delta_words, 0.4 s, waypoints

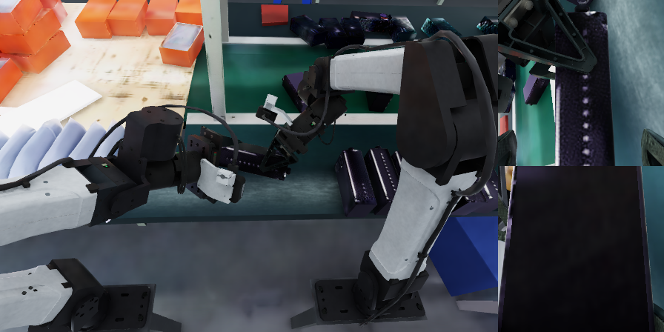R 57 467 339, -69 64 -33, 19 60 77, 73. L -21 426 303, 72 50 49, -15 80 -58, 84. Camera 563, 3 82 57, 100 -3 0

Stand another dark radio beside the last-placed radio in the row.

R tipaway 0 close 42 L right 28 down 21 away 18 tipaway 0 close 1
